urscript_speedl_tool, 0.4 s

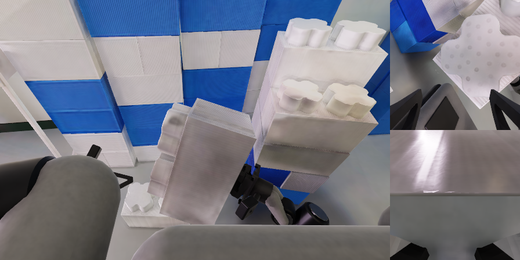R 70 455 288, -88 -11 46, 28 -91 32, 25. L -196 511 290, 94 21 26, 32 -81 -49, 75. Base. Camera 1013, 0 72 70, 100 0 0

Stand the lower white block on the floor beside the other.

speedl(in_tool([0.000, 0.000, 0.000, 0.00, 0.00, 0.00]), a=5) # right
rq_move(255) # right
speedl(in_tool([0.118, 0.186, -0.012, -0.33, 0.15, -0.25]), a=5) # left
rq_move(41) # left
set_base([0.000, 0.000, 0.000])
